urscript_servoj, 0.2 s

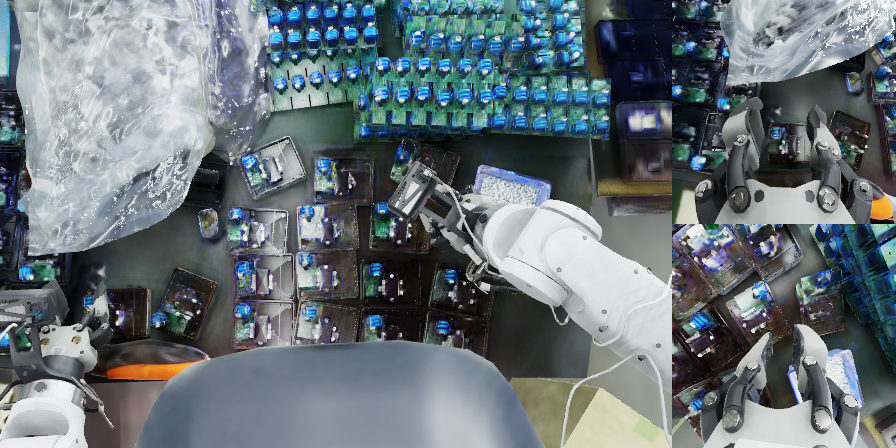R joints -68 -31 51 -122 -44 -6 55, 372 -167 93, 41 40 -82, 80 -59 11, 23. L joints 140 -79 -104 -137 71 -3 -22, 283 323 129, 85 0 -52, 0 -100 0, 46. Camera 189 -17 1010, 18 -1 -98, -7 -100 0
servoj([-1.1829, -0.5347, 0.8913, -2.1227, -0.7732, -0.1065, 0.9629]) # right
rq_move(207) # right
servoj([2.4357, -1.3845, -1.8224, -2.3938, 1.2364, -0.0497, -0.3840]) # left
rq_move(158) # left

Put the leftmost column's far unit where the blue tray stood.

servoj([-1.1187, -0.6985, 0.8369, -2.0947, -0.8388, 0.0107, 1.0864]) # right
rq_move(203) # right
servoj([2.4361, -1.3838, -1.8263, -2.3960, 1.2344, -0.0501, -0.3864]) # left
